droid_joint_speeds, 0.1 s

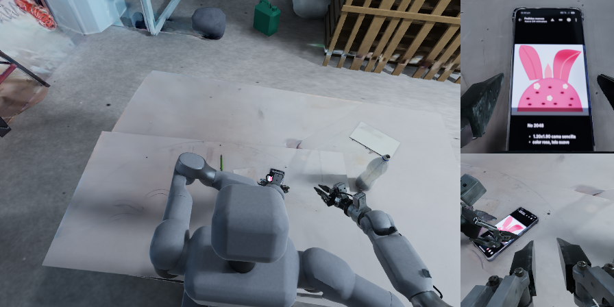R joints 22 -27 -72 124 69 -10 -24, 398 -329 171, 69 49 -53, 58 -82 0, 24. L joints -16 -88 74 -97 -121 -2 -77, 479 -159 25, 63 -15 -77, -23 -97 0, 87. Camera -164 33 1245, 55 3 -84, 9 -100 2

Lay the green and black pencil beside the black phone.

[0.00, 0.00, 0.00, 0.00, 0.00, 0.00, 0.00, 0.73, -0.12, 0.03, -0.13, -0.12, -0.14, 0.08, -0.11, 0.00]
